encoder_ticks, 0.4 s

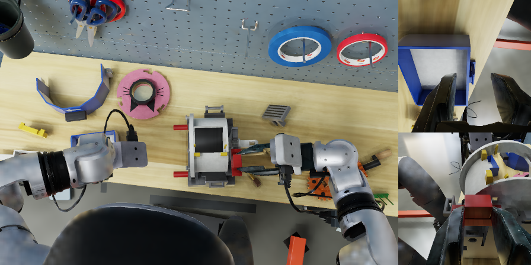R joints -35 -47 40 33 36 -29 78, 218 -87 147, -15 94 -32, 99 16 -1, 24. L joints -44 52 -67 -13 -11 76 -35, 181 193 60, -5 16 -99, -96 -27 0, 35. Camera 105 -19 811, 23 3 -97, 14 -99 0
1650,1514,2504,2427,2457,1721,2930,24,1551,2644,1288,1899,1925,2908,1646,35

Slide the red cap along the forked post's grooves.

1646,1511,2512,2429,2463,1717,2929,0,1551,2644,1288,1899,1925,2908,1646,36
